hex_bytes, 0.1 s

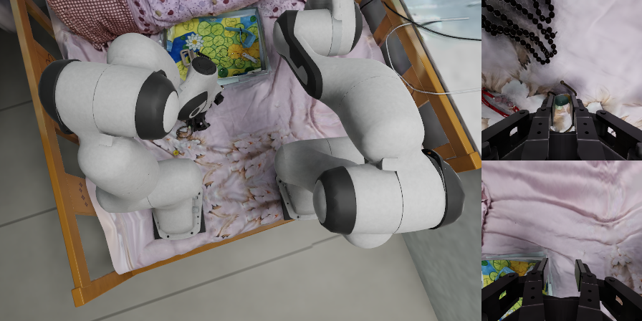R 193 940 474, 0 100 0, 10 0 -99, 34. L -172 1173 311, -23 94 -25, 72 -1 -69, 19. Camera 1214, 0 99 16, 100 0 0

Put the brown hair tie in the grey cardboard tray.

8008008008008008009AB86579B743800800800FFF
